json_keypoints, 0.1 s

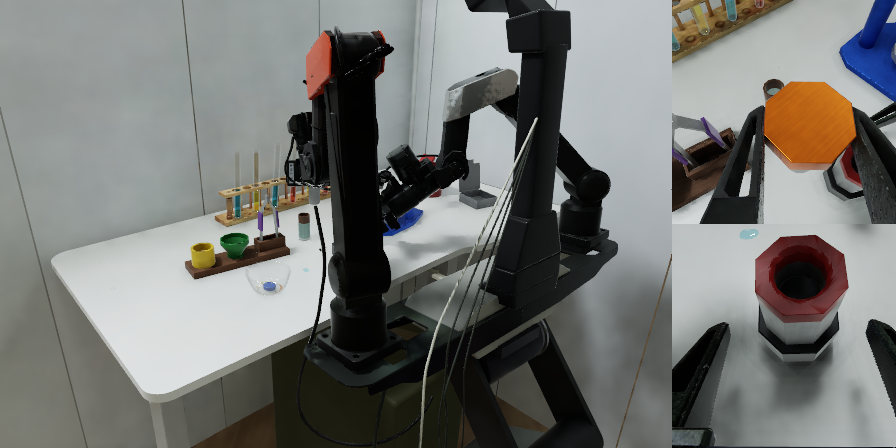R 277 98 56, 33 77 -54, 92 -39 0, 77. L 317 181 189, 78 -52 -35, -56 -83 0, 42. Camera -496 756 501, 73 -57 -39, -61 -79 0
{"right": {"points": [237.0, 4.9, 121.1, 232.3, 116.7, 56.3, 321.1, 78.7, 56.3]}, "left": {"points": [223.3, 244.0, 230.6, 299.2, 155.4, 188.6, 334.0, 206.9, 188.8]}}

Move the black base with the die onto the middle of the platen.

{"right": {"points": [239.5, 10.8, 110.2, 234.3, 123.0, 45.6, 324.2, 84.6, 45.6]}, "left": {"points": [223.3, 244.1, 230.6, 302.6, 160.5, 188.8, 330.5, 201.8, 188.9]}}
